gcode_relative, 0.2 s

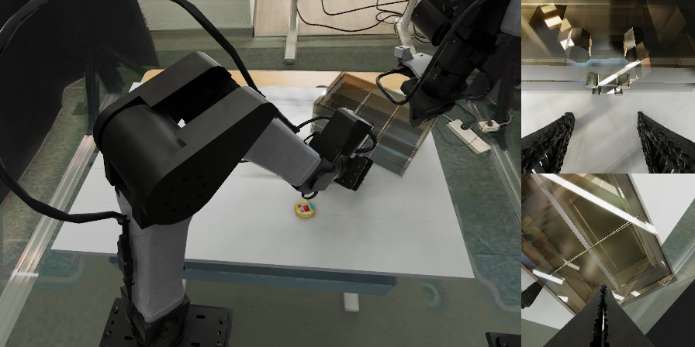R 394 -121 112, 10 5 -99, 42 -91 0, 3. L 356 1 21, 62 -38 -69, -53 -85 0, 71. Camera -55 123 558, 56 9 -82, 9 -99 -5

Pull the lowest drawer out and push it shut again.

T1 G91 G1 X0.0 Y0.0 Z0.0 A0.0 B0.0 C0.0 S2.0
T2 G91 G1 X9.9 Y-5.8 Z-1.0 A-0.2 B-0.2 C-0.1 S70.4
